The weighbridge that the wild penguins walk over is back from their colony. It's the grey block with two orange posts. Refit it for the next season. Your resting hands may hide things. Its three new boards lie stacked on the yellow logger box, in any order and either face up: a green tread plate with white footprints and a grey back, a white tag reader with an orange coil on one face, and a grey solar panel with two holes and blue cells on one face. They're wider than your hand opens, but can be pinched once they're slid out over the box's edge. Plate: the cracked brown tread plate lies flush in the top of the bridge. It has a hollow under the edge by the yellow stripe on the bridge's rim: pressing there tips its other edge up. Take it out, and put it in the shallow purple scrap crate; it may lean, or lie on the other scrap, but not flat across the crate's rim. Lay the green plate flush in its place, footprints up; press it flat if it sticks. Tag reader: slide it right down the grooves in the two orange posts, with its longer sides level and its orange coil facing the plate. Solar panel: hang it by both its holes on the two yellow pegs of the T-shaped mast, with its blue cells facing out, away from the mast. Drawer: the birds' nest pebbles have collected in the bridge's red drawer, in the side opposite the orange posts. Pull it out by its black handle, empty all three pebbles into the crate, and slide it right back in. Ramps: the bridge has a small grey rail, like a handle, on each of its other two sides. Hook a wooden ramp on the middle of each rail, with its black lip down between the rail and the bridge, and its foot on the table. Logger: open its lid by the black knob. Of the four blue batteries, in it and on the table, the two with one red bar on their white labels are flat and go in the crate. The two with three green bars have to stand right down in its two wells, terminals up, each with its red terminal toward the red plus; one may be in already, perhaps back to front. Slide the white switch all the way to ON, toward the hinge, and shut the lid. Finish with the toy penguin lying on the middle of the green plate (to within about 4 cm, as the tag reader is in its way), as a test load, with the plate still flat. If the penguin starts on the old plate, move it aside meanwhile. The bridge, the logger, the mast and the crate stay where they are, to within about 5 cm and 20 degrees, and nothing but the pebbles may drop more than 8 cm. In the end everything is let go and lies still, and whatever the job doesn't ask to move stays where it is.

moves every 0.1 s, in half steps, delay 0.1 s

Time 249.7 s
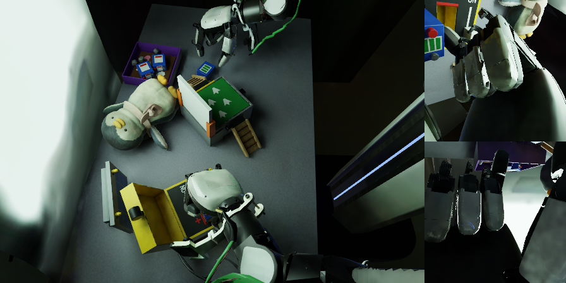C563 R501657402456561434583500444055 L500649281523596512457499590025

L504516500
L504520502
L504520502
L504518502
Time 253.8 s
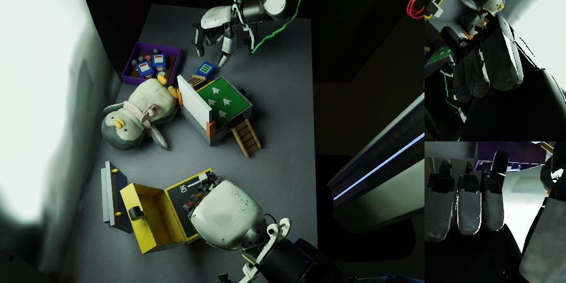C563 R501657402456561434583500444055 L506634277516579559419477553035

L495448476520464505500
L495450476520464505500
L495454476516470505500
L493458478512474505500
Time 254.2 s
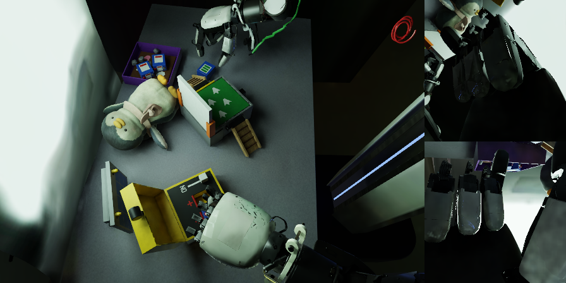C563 R501657402456561434583500444055 L507628274502570571409472530035

L489466483506484506500
L489476489502492506500
L489480491500496506500
L490482493500498506500
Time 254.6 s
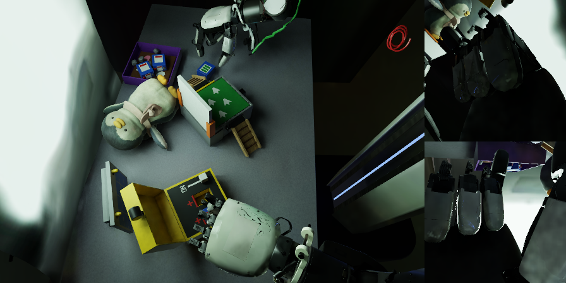C563 R501657402456561434583500444055 L507626273496567574407471522035

L489480491500498506500
L489482491500498506500
L492486493
L496490494
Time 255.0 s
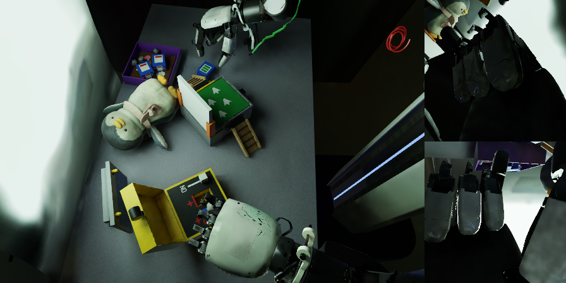C563 R501657402456561434583500444055 L506624273495567574407469521035

L498494496
L498498498
hold
hold
